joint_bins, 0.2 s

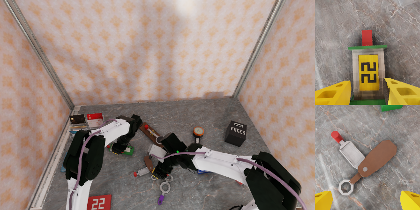R joints 43 94 55 -18 -15 -19, 259 -5 81, 20 54 -82, 92 -39 -4, 73. L joints -22 127 94 -63 -29 -101, 389 209 32, 11 48 -87, 96 -27 -3, 34. Camera -49 8 800, 69 -3 -72, -6 -100 -1

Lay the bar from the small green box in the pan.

128 128 128 128 128 128 201 129 129 126 131 128 129 93
